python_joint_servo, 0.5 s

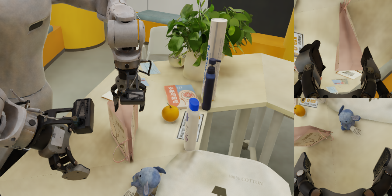R joints -79 -38 98 -106 -10 -4 68, 453 -306 242, 54 53 -65, 35 -84 -40, 121. L joints 3 -88 -6 -64 13 -9 -85, 450 -42 197, 2 -5 -100, -94 -35 0, 71. Camera 719 -693 656, -26 82 -51, 95 30 0
right.servo_j([-1.374, -0.666, 1.707, -1.857, -0.173, -0.075, 1.194])
right.gripper.move(0.121)
left.servo_j([0.054, -1.544, -0.111, -1.109, 0.231, -0.156, -1.487])
left.gripper.move(0.071)

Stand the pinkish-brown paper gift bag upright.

right.servo_j([-1.382, -0.629, 1.688, -1.857, -0.146, -0.070, 1.160])
left.servo_j([-0.019, -1.645, 0.021, -0.971, 0.127, -0.208, -1.436])
left.gripper.move(0.070)
